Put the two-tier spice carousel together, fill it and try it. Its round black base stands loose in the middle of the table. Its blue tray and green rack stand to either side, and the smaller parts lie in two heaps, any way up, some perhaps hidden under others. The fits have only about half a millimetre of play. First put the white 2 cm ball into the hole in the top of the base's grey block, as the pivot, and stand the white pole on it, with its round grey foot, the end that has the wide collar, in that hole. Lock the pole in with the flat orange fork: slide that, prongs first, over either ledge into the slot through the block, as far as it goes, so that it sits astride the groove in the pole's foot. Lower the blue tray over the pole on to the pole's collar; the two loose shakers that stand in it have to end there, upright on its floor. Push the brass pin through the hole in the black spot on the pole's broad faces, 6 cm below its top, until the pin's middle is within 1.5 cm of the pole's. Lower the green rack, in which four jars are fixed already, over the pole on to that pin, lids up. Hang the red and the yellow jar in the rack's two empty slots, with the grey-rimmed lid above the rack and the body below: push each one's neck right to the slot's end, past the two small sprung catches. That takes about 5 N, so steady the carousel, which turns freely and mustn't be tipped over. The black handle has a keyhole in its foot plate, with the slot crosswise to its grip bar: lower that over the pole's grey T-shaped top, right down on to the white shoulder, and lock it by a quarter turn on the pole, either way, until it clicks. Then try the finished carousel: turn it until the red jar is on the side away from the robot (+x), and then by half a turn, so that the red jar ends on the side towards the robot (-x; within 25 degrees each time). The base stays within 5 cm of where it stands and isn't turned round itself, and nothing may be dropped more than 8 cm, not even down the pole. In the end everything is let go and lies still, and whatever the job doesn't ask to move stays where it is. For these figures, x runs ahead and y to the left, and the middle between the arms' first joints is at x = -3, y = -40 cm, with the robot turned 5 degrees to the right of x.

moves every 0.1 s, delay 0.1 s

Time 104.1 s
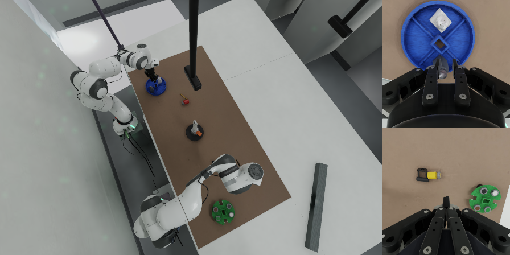C572 R572782263498600501544502410001e465723210 L416838464505598483584486448026e355722383

R498499498 L473519533509514503500
L475518530509513503500
L478516527509512504500
R501501502 L480515525508512504500
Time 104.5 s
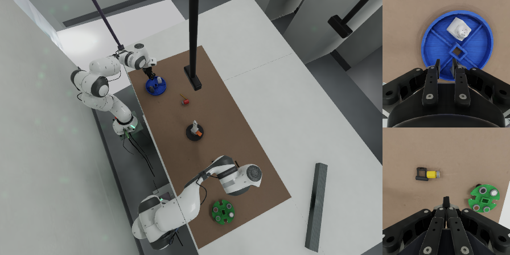C572 R571781262498600501544502410001e463722209 L410842472503599489579491439026e355722384

R501501502 L482513522507511503500
R501500502 L484512519506510503500
R501500502 L485511517506509503500
R501500502 L488510514505507503500
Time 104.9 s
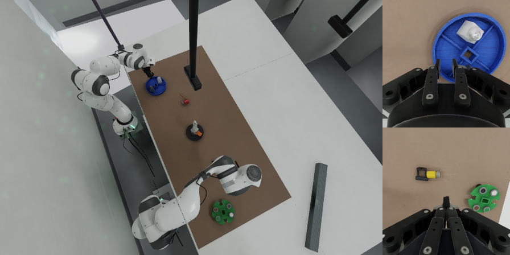C572 R571781262498600501544502410001e463722209 L407843476503600493575493434026e356722386

R502500502 L489509513505507503500
R502500502 L489509513505507503500
R502500502 L488509514505507503500
R502500502 L487510514505507503500
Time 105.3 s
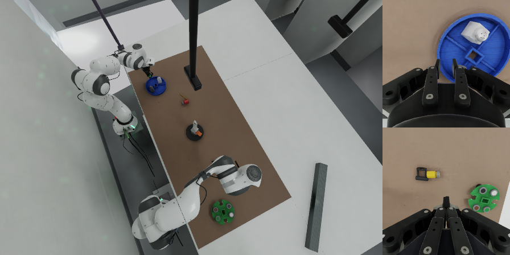C572 R571781262498600501544502410001e463722209 L405844478502600495573495432026e356722386

R502500502 L489509512504506503500
R501500502 L491508509504506503500
R502500502 L493507507503505503500
R502500502 L494507507503505503500
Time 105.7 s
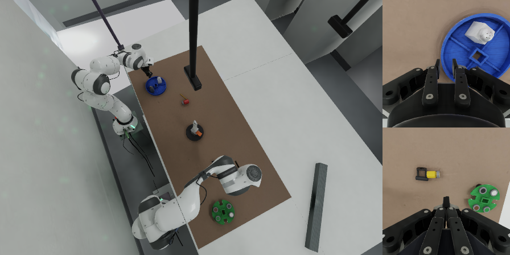C572 R571781262498600501544502410001e463722209 L404845480502600496572495431026e356722387

R502500502 L494507507503505503500
R501500502 L494507507503505503500
L495506505502504503500
L496504503502502502500
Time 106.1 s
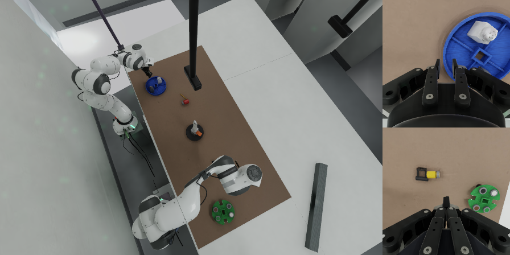C572 R571782262498600501544502410001e464722209 L403846481500600498570498429026e357722387

L498502502
hold
hold
hold
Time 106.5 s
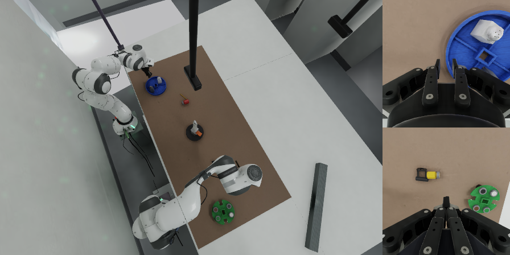C572 R571782262498600501544502410001e464722209 L402847481499600499569500428026e357722388

hold
L500503499
L500508500
L500517500
L499523500
L499526500
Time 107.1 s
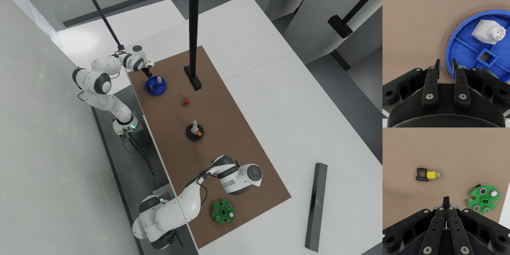C572 R571782262498600501545502410001e464722209 L402849481500600500569500428026e358722389

L500521501
L501517501
L501514502
L502512501
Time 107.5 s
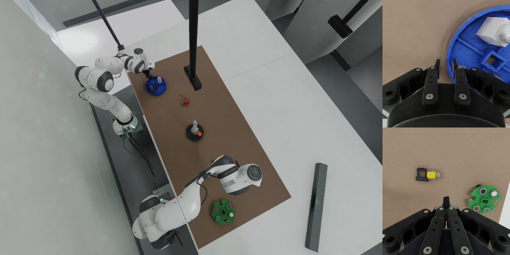C572 R571782262498600501545502410001e464722209 L401855481498600500569501428026e361722392

L502512500
L502512500
L502509500
L503509500
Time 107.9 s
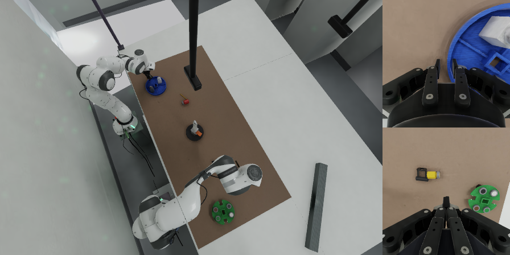C572 R571782262498600501545502410001e464722209 L401858482498600500569502428026e362723394

L503508500
L503507500
L503505499
L503503499
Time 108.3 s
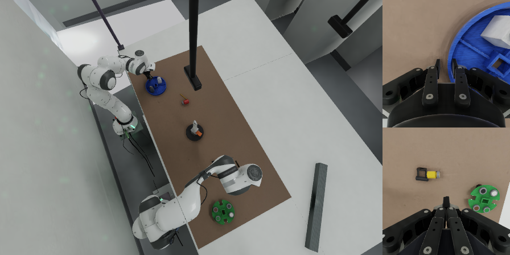C572 R571782262498600501545502411001e464722209 L401860482497600500569502427026e363723395

L503502499
L504502499
L504502499
L504502499499499498474
L503501500500499498474
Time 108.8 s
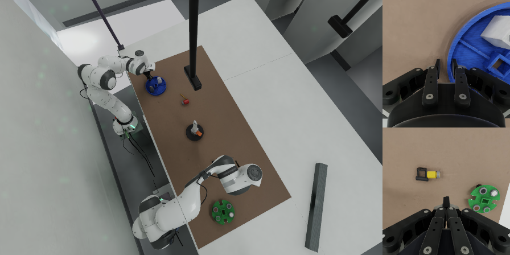C572 R571782263498600501545502411001e464722209 L401860482499600500569501428026e363723396

L502501500500499499474
L502500499500500499491
L502500499500500500493
L502500499500500500493
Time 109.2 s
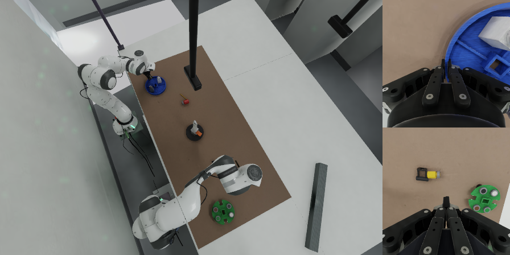C572 R571782263498600501544502410001e464722209 L401860482499600500569500428007e363723395

L502500499500500500493
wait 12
L502497499
L502493499
L502483499
L502472499
L504457496
L505443494
L510430486501498500493
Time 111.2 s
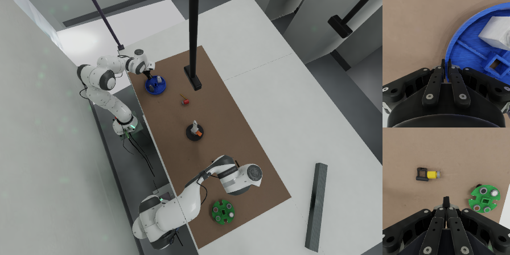C572 R571782263498600501544502410000e464722209 L402855482500600498569499428007e361722392

L513422479501497500493
L517418471502496501493
L518416466502496502493
L519416464503495502493
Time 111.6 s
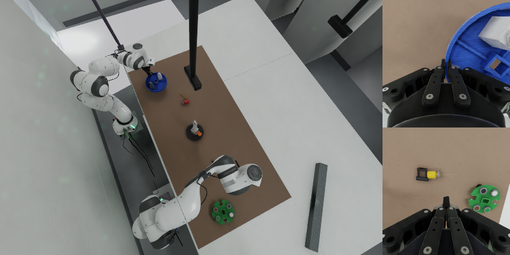C572 R571782263498600501544502410000e464722209 L409836475502600497570497429007e353723381

L518417464503495503493
L517418465503494503493
L517419465502494502493
L518420465502494502493
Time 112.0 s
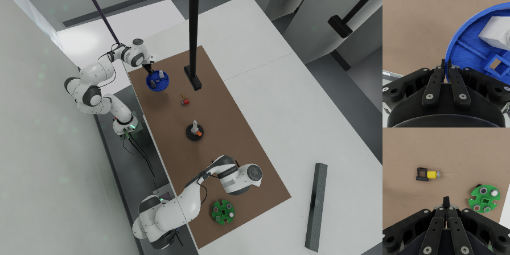C572 R571782263498600501544502410000e464722209 L416814465501600498572498430007e346725370

L520421464502494501493
L522428460502493502493
L525435456501493502493
L525453455501493502493
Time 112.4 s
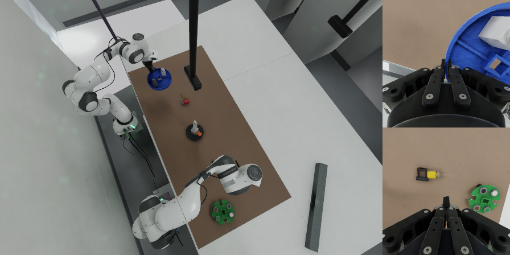C572 R571782263498600501544502410000e464722209 L423797456501600499573498432007e343726366

L524467456501494502493
L523478457501494502493
L513485469501494502493
L512487468502494501493
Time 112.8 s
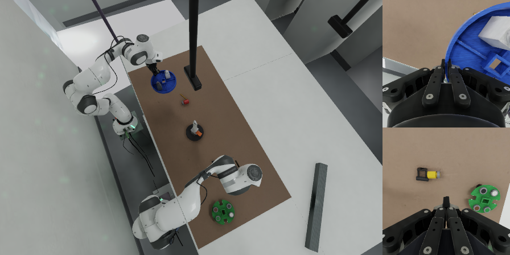C572 R571781263498600501544502410000e464722209 L434789443500600498575499434007e343726364

L513488466502494501493
L517488460502494501493
L513488465502494501493
L514487464502494501493
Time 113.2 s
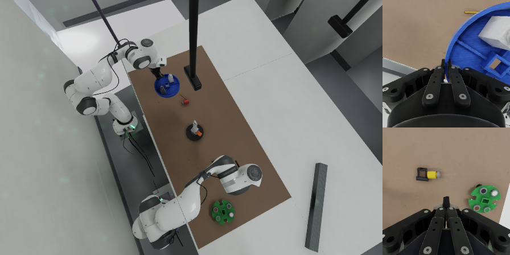C572 R571781263498600501544502410000e464722209 L439789436501600498576498435007e343726364

L515487463502494501493
L518487460502494501493
L514488467502494502493
L515488466502494502493
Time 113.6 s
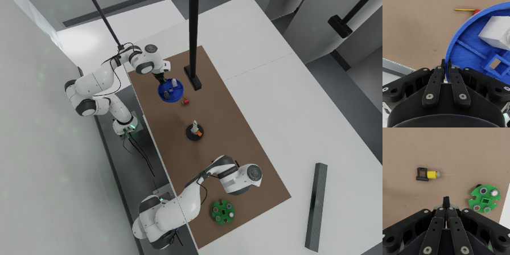C572 R571781263498600501544502410000e464722209 L446789426501600498577498436007e344727363

L517489465502494502493
L521489462501494502493
L517490468501495502493
L520491468501495502493
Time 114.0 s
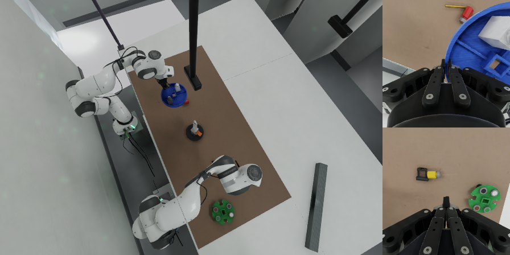C572 R571781263498600501544502410000e464722209 L453788415501600499578498438007e344727362

L522491467501494502493
L526492463501494502493
L522492470501495502493
L524492469501495502493
